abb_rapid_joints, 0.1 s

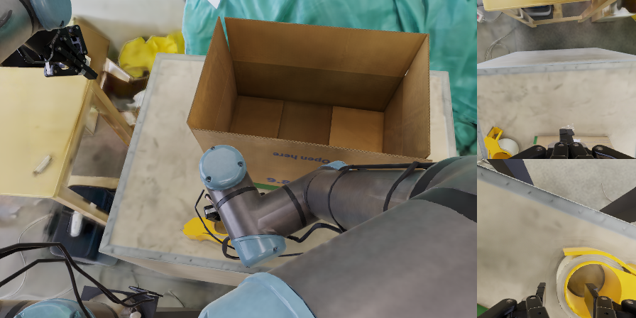R joints 123 -67 133 -155 -90 13, 285 65 79, 0 0 -100, -35 94 0, 48. L joints 97 -81 105 -110 -107 102, 497 401 316, -2 -30 -96, 100 -6 0, 1. Camera 86 -29 889, 39 13 -91, 14 -99 -8
T_ROB_R: MoveAbsJ [123.1,-66.8,132.5,-155.5,-90.1,13.1], vmax, fine, tool0;
T_ROB_R: g_MoveTo 48.1;
T_ROB_L: MoveAbsJ [97.3,-81.0,104.6,-110.0,-107.0,101.5], vmax, fine, tool0;
T_ROB_L: g_MoveTo 0.5;

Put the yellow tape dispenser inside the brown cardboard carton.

T_ROB_R: MoveAbsJ [123.0,-66.5,132.6,-156.0,-90.1,12.9], vmax, fine, tool0;
T_ROB_R: g_MoveTo 47.8;
T_ROB_L: g_MoveTo 0.0;
